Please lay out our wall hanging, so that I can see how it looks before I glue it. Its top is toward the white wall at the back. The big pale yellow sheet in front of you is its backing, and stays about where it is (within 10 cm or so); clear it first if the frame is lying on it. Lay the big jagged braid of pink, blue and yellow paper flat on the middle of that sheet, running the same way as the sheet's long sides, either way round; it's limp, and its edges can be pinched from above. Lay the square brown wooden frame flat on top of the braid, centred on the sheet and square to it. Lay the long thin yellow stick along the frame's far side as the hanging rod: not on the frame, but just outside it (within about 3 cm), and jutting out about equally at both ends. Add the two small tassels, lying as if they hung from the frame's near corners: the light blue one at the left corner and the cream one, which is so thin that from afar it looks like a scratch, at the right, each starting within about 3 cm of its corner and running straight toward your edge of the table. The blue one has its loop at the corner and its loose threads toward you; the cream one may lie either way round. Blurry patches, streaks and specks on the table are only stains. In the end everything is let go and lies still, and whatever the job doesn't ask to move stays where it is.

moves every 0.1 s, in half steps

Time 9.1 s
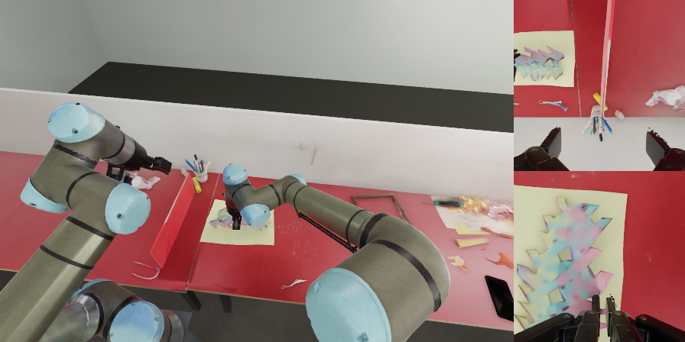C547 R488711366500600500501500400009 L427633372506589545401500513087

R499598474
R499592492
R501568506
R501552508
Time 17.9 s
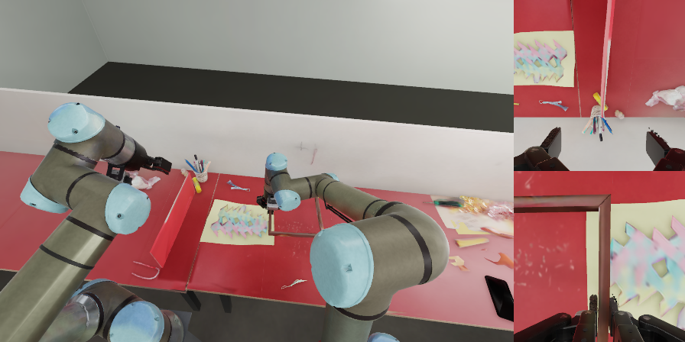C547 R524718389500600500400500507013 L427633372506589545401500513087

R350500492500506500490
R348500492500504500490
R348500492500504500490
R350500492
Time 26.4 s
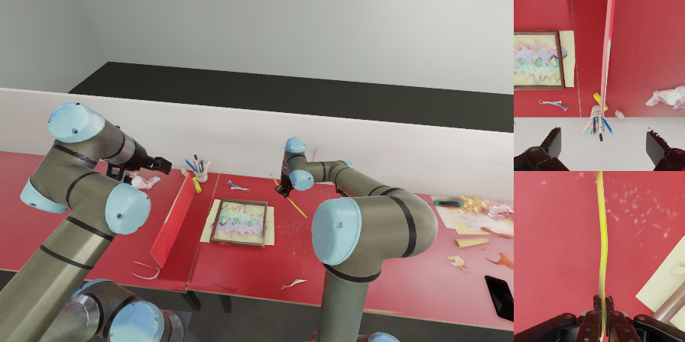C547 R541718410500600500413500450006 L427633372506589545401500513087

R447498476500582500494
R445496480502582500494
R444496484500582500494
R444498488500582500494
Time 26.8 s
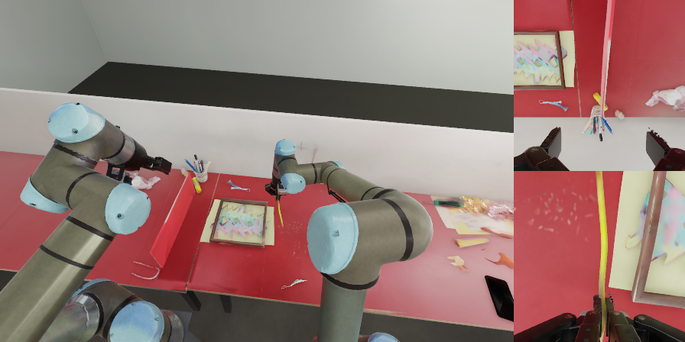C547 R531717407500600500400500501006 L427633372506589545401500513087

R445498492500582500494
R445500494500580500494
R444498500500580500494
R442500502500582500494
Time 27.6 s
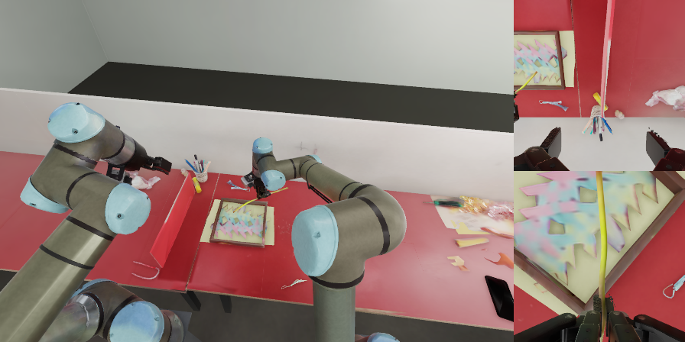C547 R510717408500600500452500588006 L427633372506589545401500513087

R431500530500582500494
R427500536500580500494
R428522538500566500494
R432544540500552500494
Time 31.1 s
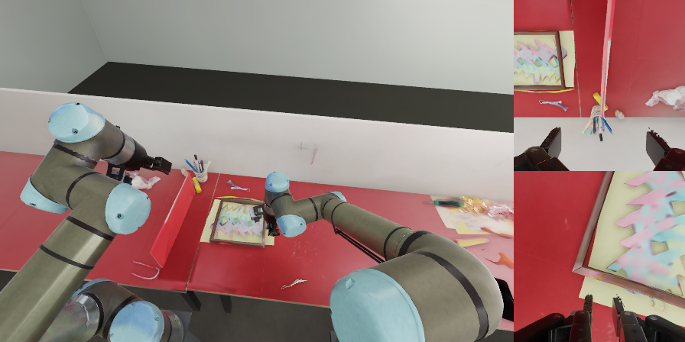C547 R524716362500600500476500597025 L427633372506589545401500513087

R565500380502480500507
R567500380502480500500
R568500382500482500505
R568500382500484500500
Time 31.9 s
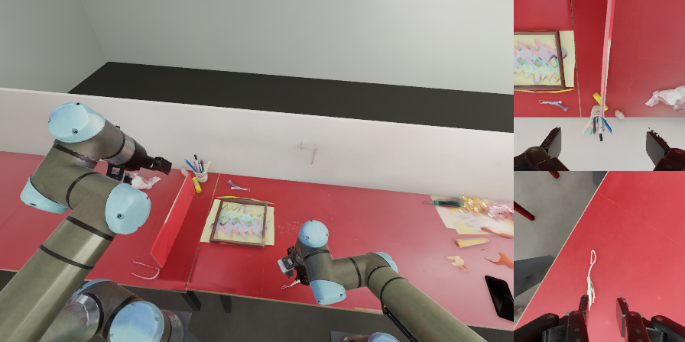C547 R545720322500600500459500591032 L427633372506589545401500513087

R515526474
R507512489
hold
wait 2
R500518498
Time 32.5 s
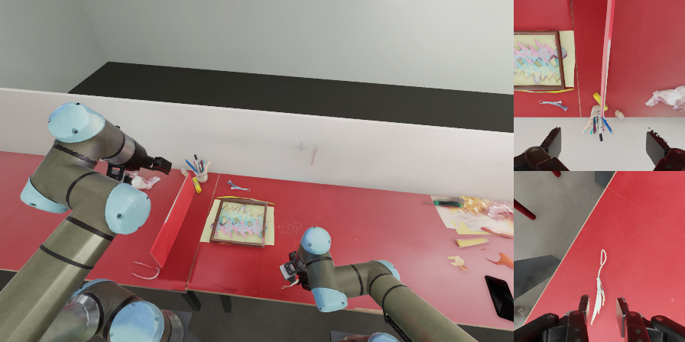C547 R547723320500600501458499591032 L427633372506589545401500513087

R502536498
R502546496
R500544498
R500534498
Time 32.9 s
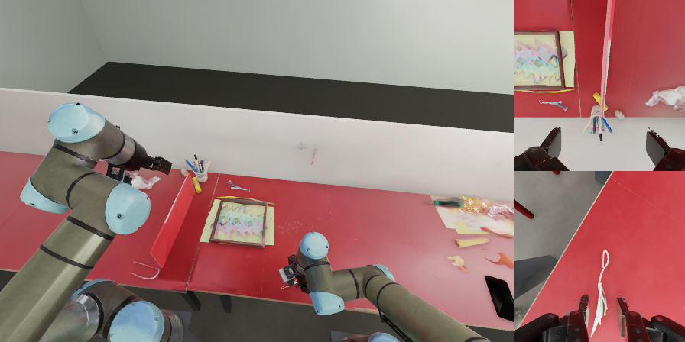C547 R547730320500600501458499591032 L427633372506589545401500513087

R500526500
R500514500
R500508500
R500504498500500498468
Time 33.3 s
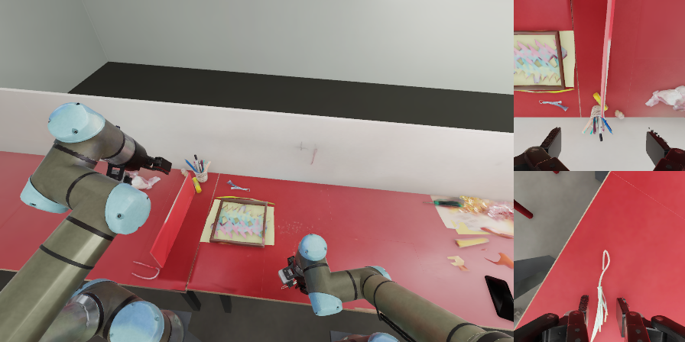C547 R547733320500600500458499591031 L427633372506589545401500513087

R500502498500500498468
R502502500500500500470
R500500502500500500485
R500500502500500500485
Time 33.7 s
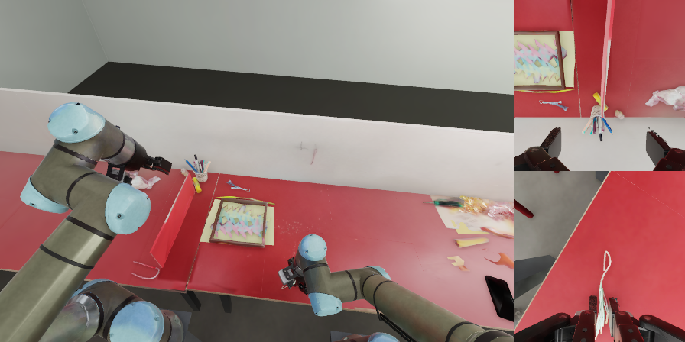C547 R547733320500600500458500591014 L427633372506589545401500513087

R500500500500500500486
hold
hold
hold
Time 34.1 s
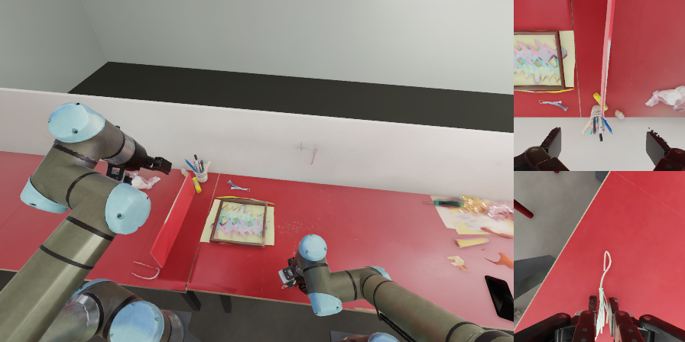C547 R547733320500600500458500591014 L427633372506589545401500513087

hold
R500480500
R500460500
R494430505500494500490
R489416507500490500490
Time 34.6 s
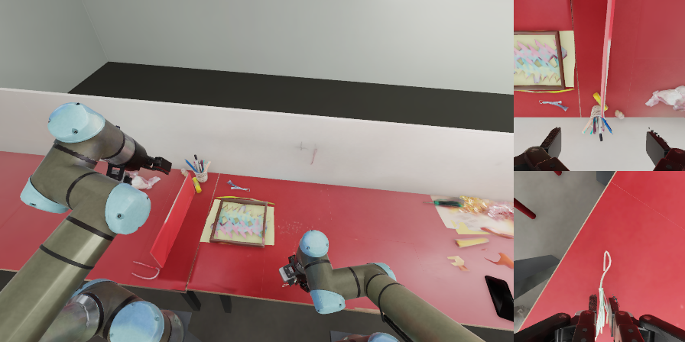C547 R547727320500600500458500591014 L427633372506589545401500513087

R462430524500464500490
R442456537500442500490
R432486542500424500490
R438494539500426500490
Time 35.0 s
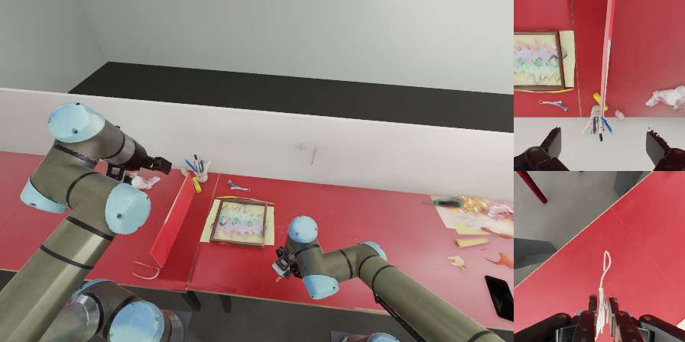C547 R538717325500600500432500573014 L427633372506589545401500513087

R442500537500426500490
R442500537500428500490
R440500539500426500490
R436500541500426500490
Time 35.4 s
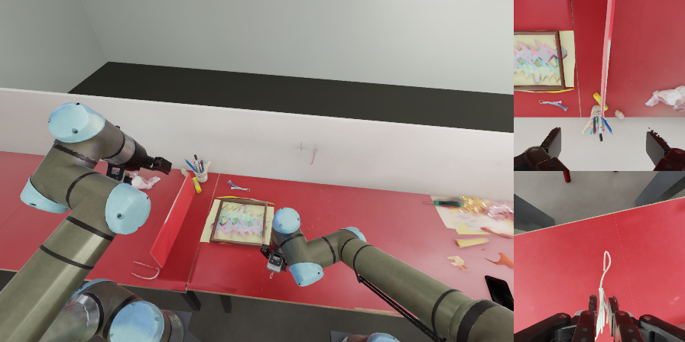C547 R527717332500600500406500534014 L427633372506589545401500513087

R430518544500436500490
R428538544500448500490
R453562529500472500490
R479570512500488500490
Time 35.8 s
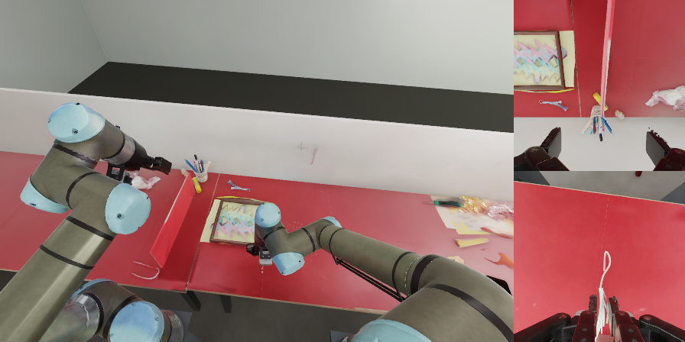C547 R515725340500600500400500500014 L427633372506589545401500513087

R500560500
R500546500
R500524500
R500514500
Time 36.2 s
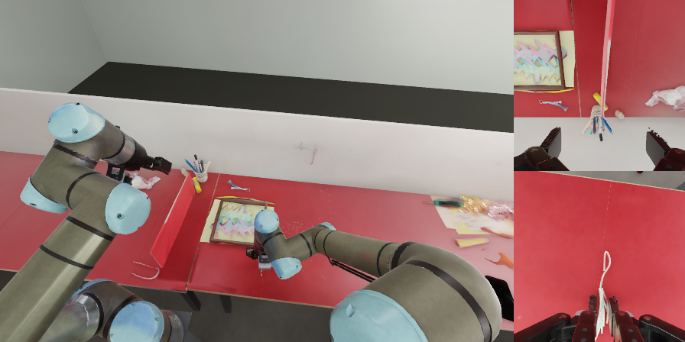C547 R514732340500600500400500499014 L427633372506589545401500513087

hold
hold
hold
hold
R500500498500500500514
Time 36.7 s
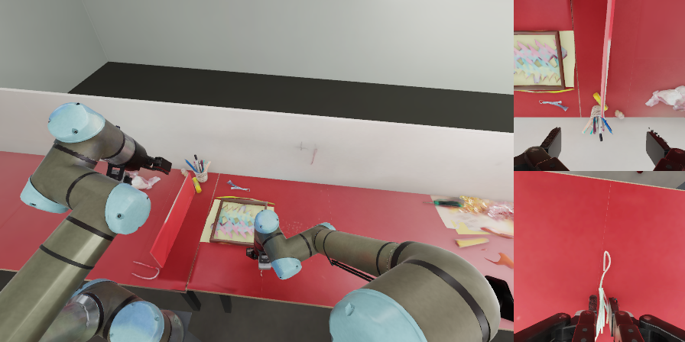C547 R514733340500600500400500499014 L427633372506589545401500513087

R500500498500500500512
R500500500500500500512
hold
hold
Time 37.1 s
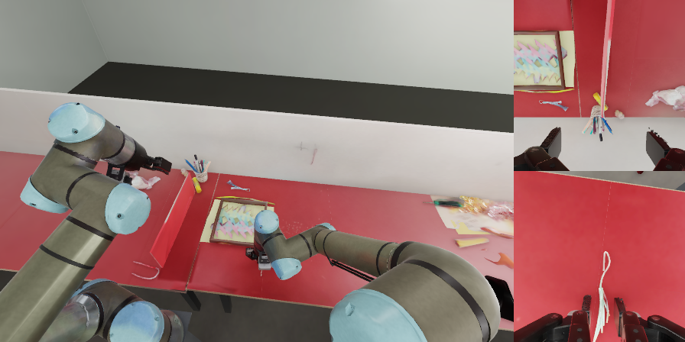C547 R514733340500600500400500499026 L427633372506589545401500513087

hold
R500472500 L516520514498506500494
R500444500 L533538529496512500494
R504406502 L558566550492526501488
R506390503 L569578559490534501493
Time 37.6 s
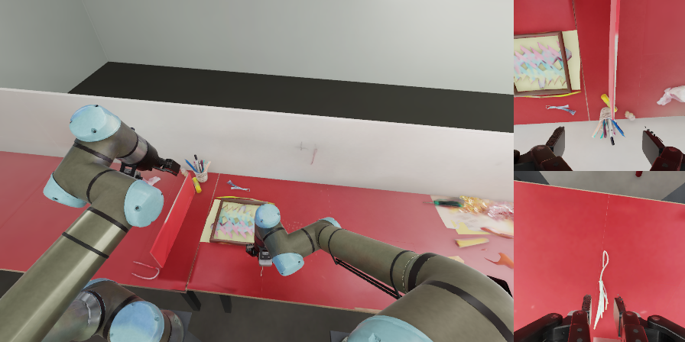C547 R515721340500600500400500499026 L434641378510591541403500523078

R533382510 L578592568488544503487
R560390516 L578592570489550505493
R593412524500500500523 L580594570487556507487
R606428529500500500523 L580592570485560508494
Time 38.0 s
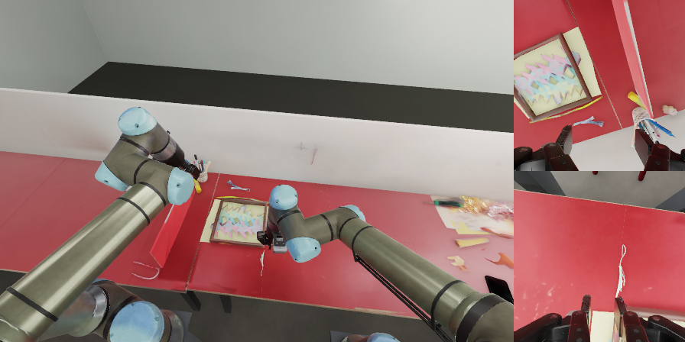C547 R527703343500600500400500499034 L448658390518594529415500553065

R616438530500500500540 L580592570487562509488
R616438530502500500527 L580592572487564511493
R616438530502500500538 L580592572490566515487
R616438532500500500528 L580592572490566515493
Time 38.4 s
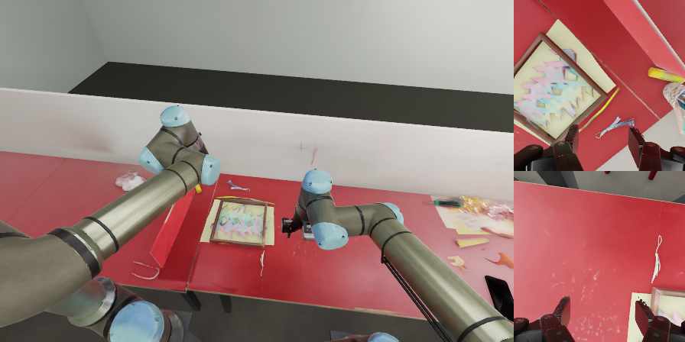C547 R548691348500600500400500500076 L463675404519597513444499583052

R610442528500500500517 L578594568490566517487
R601448525 L578594568492564517494
R579460520 L578594568494562517487
R562466515 L578596570496560517494
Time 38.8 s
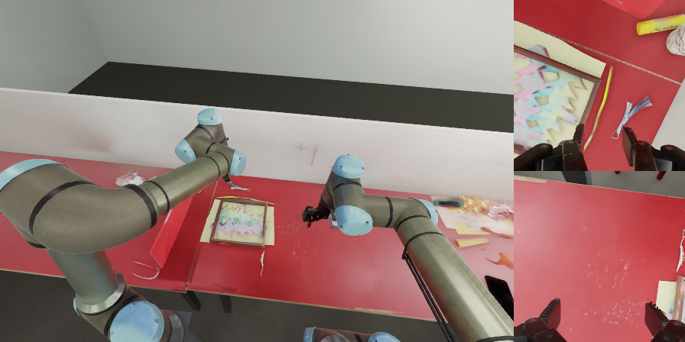C547 R564683353500600500400500500087 L476690415512599503477500597043

R531482509 L576598568498556516492
R512492503 L573602564500552516500
L558606554499542512500
L549606547501536510500
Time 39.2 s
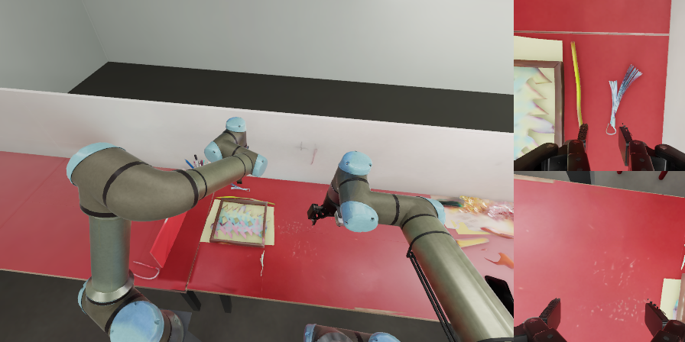C547 R569681354500600500400500500087 L490711428502600499513500599035

L532588531501522506500
L526572521500514504500
L511538511
L507516505
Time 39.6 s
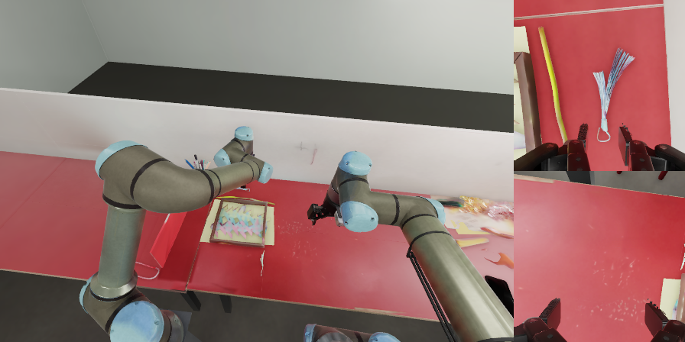C547 R568681354500600500400500500087 L494723431500600499522501598035

hold
hold
L503516506
L503536508502498500500
L501548506
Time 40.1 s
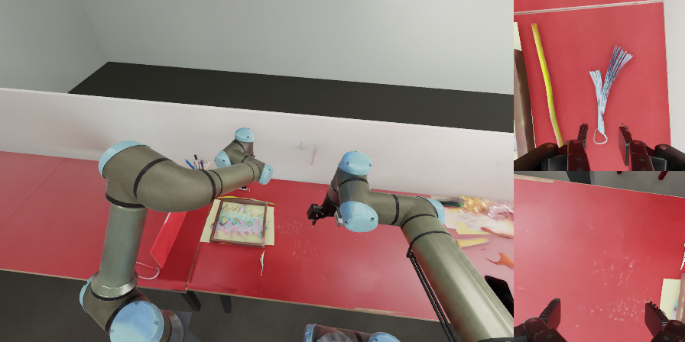C547 R568681354500600500400500500087 L494726432500600500521500598035

L498546500
L500536498
L500530498
L500518500
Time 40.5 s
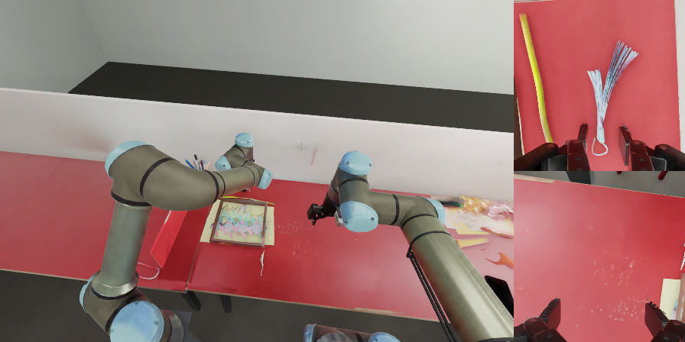C547 R568681354500600500400500500087 L494732432500600500521500598035

L500512498
L500506498498500500465
L500504500500500500465
L500504498500500500467
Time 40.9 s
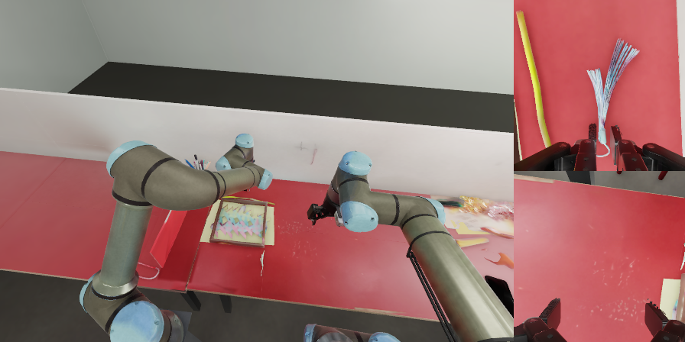C547 R568681354500600500400500500087 L494733432500600500521500598014

L498504498500500500483
L498502498498500500489
L498502498498500500489
L498502498498498500490
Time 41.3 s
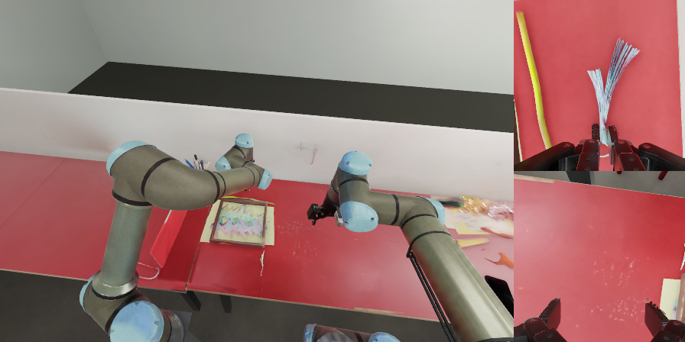C547 R568681354500600500400500500087 L494733432500600500521500598011

hold
hold
hold
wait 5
L500484498
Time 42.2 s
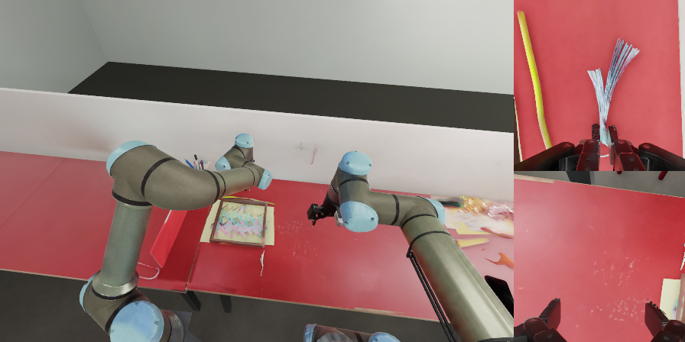C547 R568681354500600500400500500087 L494733432500600500520500598011

L500466498
L498434496
L500414496502496500490
L483424458502476500490
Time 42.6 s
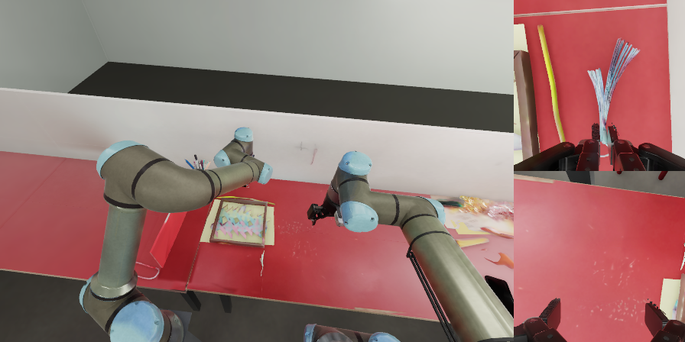C547 R568681354500600500400500500087 L493722430500600499518501598011

L467444423502458500490
L456470394500440500490
L456482396502434500490
L459492400502430500490
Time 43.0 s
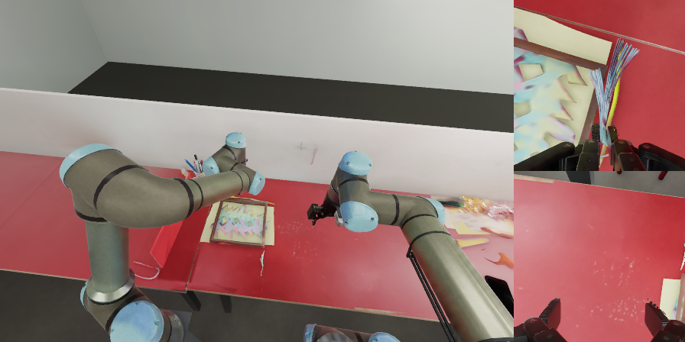C547 R568681354500600500400500500087 L485718412499600499481501598011

L462494406502430500490
L464494411502430498490
L464494413502428498490
L465492415502430498490
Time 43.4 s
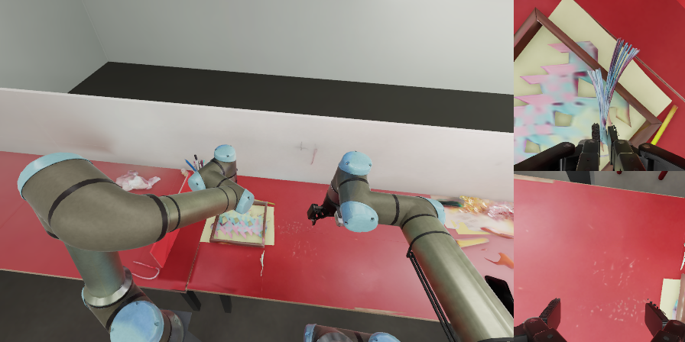C547 R568681354500600500400500500087 L477718395500600499440501580011

L467494415502430500490
L466494413502430500490
L464496413502430500490
L462494410502430500490
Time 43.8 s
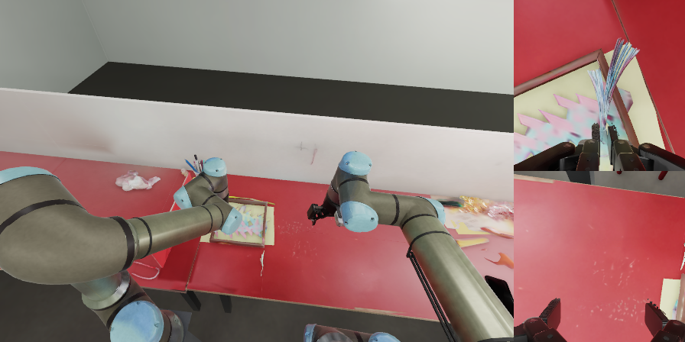C547 R568681354500600500400500500087 L471717380499600499413500550010

L462496406502430500490
L456494394502430500490
L453496386502432498490
L457518398502450498490
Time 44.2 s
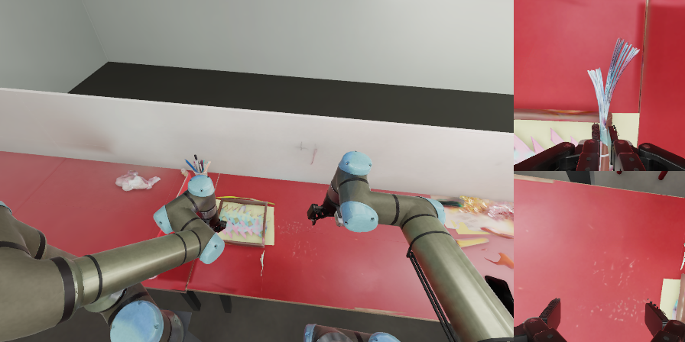C547 R568681354500600500400500500087 L462718358500600500400500503010

L465542415500466500490
L483560456500486500490
L494562483502494500490
L502554502
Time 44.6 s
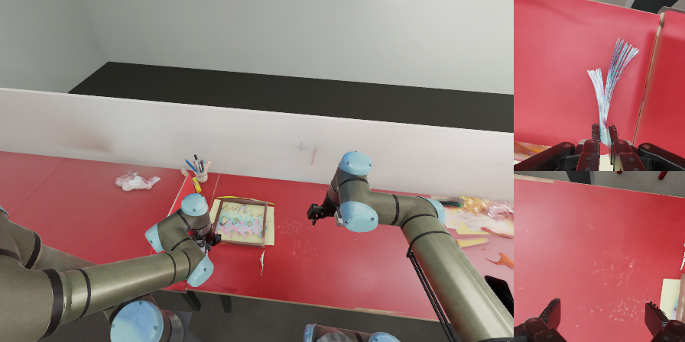C547 R568681354500600500400500500087 L458728349499600499400499493010

L502540502
L502520502
L502510502
hold
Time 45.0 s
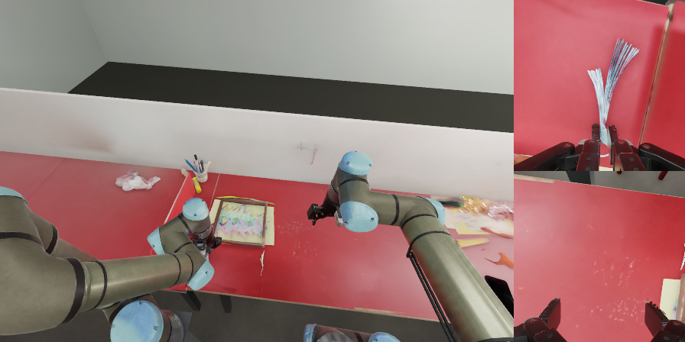C547 R568681354500600500400500500087 L458732349499600500400499493010

L502500504
hold
hold
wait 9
L502498502500500498518
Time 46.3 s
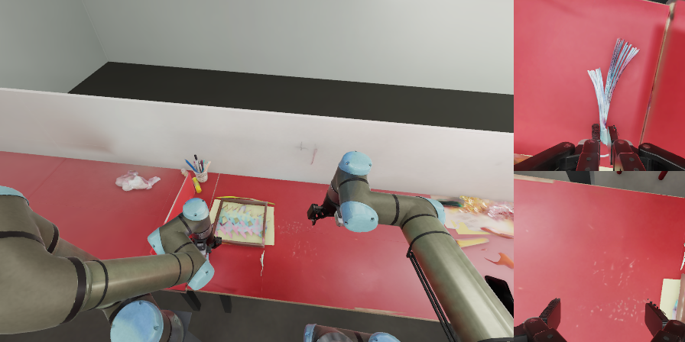C547 R568681354500600500400500500087 L458733349499600500400499493010

L502496502500500498518
L502496502500500500518
L504496502502500500508
L502498502
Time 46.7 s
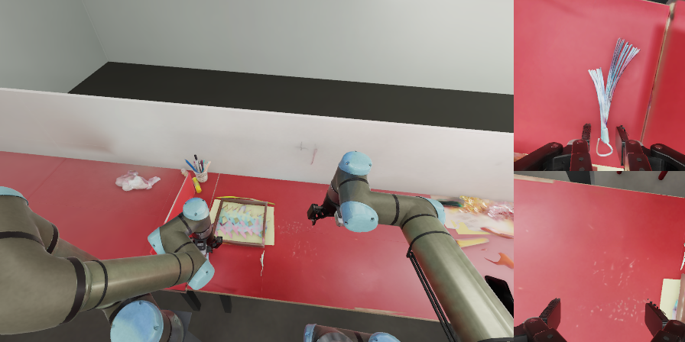C547 R568681354500600500400500500087 L458732350499600500400499493028

hold
hold
L502472500
L502444500
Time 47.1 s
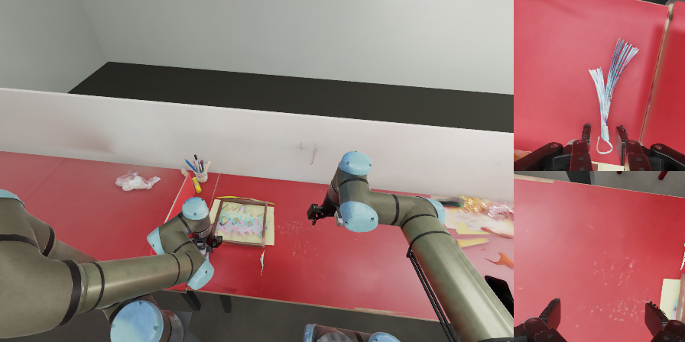C547 R568681354500600500400500500087 L458729350500600500400500493028

L496404502
L494388505
L475380527500500500512
L457390545500500500512
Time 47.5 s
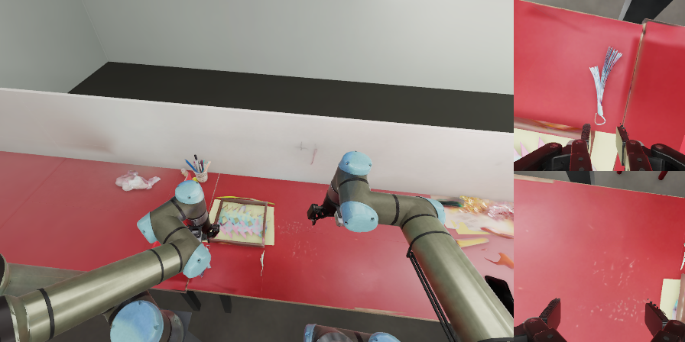C547 R568681354500600500400500500087 L456709353500600500400500493035

L433406570500500500532
L426418577500500500521
L421426583498500500540
L420428581498500500528
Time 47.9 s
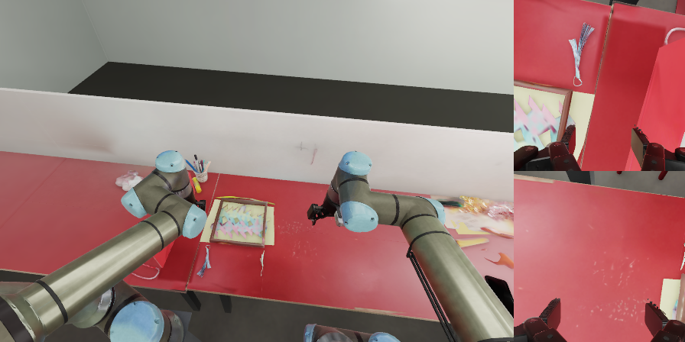C547 R568681354500600500400500500087 L443694367500600500400500493066

L426432577498500500527
L429438572500500500516
L446452556500500500505
L457462545
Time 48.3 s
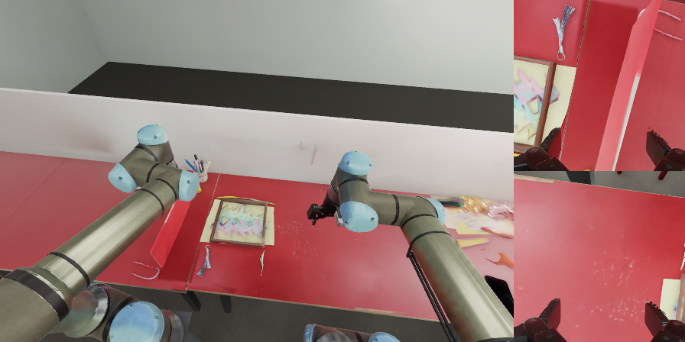C547 R568681354500600500400500500087 L431683379501600501400501493088

L478482521
L491492507
hold
hold
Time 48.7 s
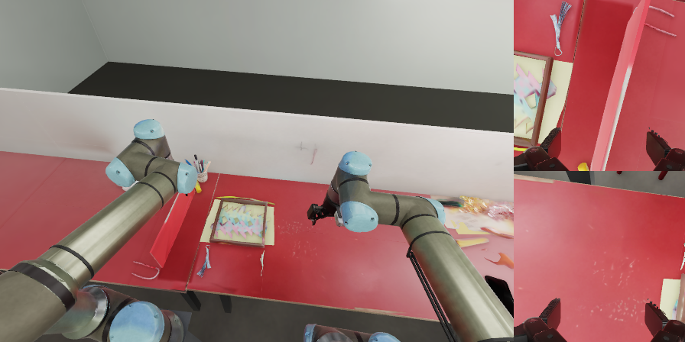C547 R568681354500600500400500500087 L429681382500600500400501493088

hold
hold
hold
hold
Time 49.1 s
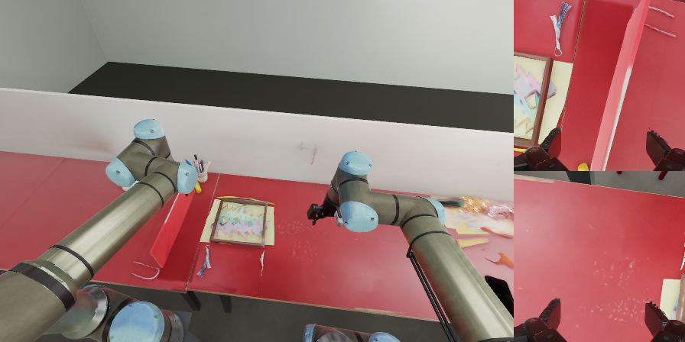C547 R568681354500600500400500500087 L429681382500600500400500493088

hold
hold
hold
hold
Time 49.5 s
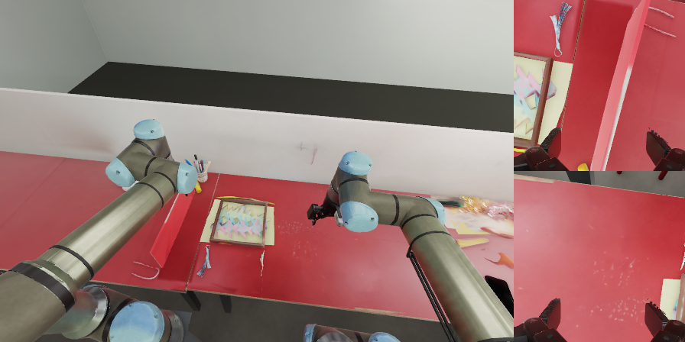C547 R568681354500600500400500500087 L429681382500600500400500493088

hold
hold
hold
hold
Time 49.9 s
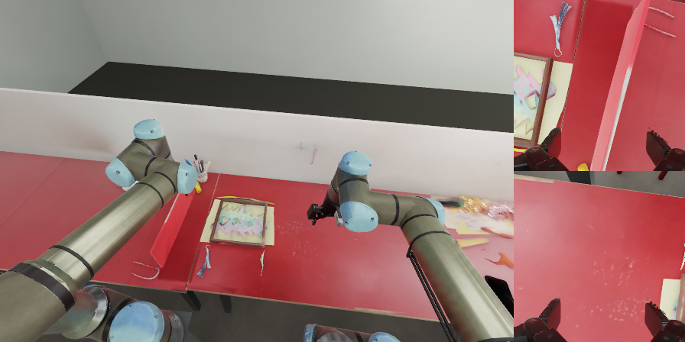C547 R568681354500600500400500500087 L429681382500600500400500493088

done
